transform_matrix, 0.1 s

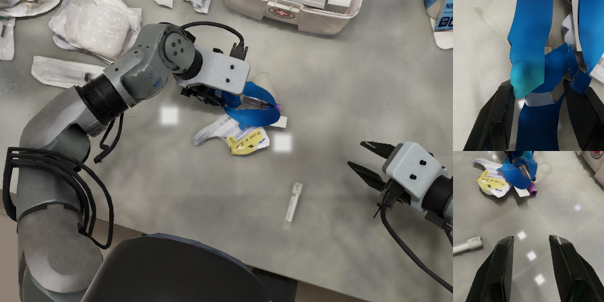R 249 -155 111, 24 77 -59, 95 -30 0, 28. L 299 71 14, -1 -51 -86, -100 2 0, 40. Camera 155 4 714, 7 5 -100, 31 -95 -2
right matrix: 0.175 0.955 0.241 0.249 0.559 -0.298 0.774 -0.155 0.810 0.000 -0.586 0.111; gripper: 0.028
left matrix: -0.018 -1.000 -0.013 0.299 -0.862 0.022 -0.506 0.071 0.507 0.002 -0.862 0.014; gripper: 0.040

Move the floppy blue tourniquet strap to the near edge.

right matrix: 0.174 0.954 0.242 0.249 0.558 -0.299 0.774 -0.155 0.811 0.000 -0.585 0.111
left matrix: -0.022 -1.000 -0.014 0.299 -0.863 0.026 -0.505 0.070 0.505 0.001 -0.863 0.014; gripper: 0.039
